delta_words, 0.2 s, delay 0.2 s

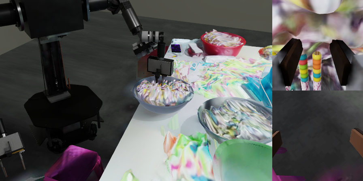R -558 975 890, 41 67 -62, -84 2 -54, 74. L 136 804 1389, 0 100 0, -91 0 41, 28. Base. Camera 917, 0 52 85, 100 0 0

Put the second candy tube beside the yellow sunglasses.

R right 0 L right 2 down 7 away 4 tipaway 0 close 1 B500500500
